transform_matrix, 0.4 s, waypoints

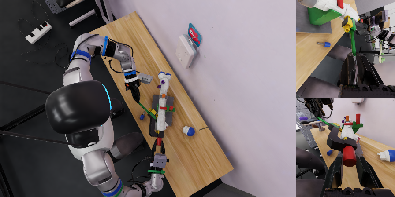R 214 -109 104, 37 92 -15, 92 -39 -7, 22. L 180 89 159, -1 -86 -52, -32 -49 81, 7. Camera 148 -161 1067, 8 26 -96, 95 -30 0
right matrix: 0.121 0.919 0.374 0.214 0.112 -0.387 0.915 -0.109 0.986 -0.069 -0.150 0.104; gripper: 0.022
left matrix: 0.949 -0.316 -0.006 0.180 -0.168 -0.489 -0.856 0.089 0.268 0.813 -0.517 0.159; gripper: 0.007

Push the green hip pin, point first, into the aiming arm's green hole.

right matrix: 0.121 0.919 0.375 0.214 0.112 -0.388 0.915 -0.109 0.986 -0.069 -0.150 0.104; gripper: 0.000
left matrix: 0.950 -0.313 -0.008 0.182 -0.167 -0.484 -0.859 0.084 0.265 0.817 -0.512 0.156; gripper: 0.000
